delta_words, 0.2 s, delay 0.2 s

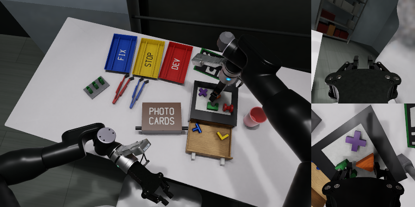R 238 757 338, 0 100 -1, 67 1 74, 43. L 32 687 -29, 76 1 -65, -57 -46 -68, 20. Camera 855, 0 93 37, 100 0 0

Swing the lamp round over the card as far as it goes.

R right 15 up 99 away 25 tipaway 7 ccw 2 tipright 5 open 13 L right 0 open 1
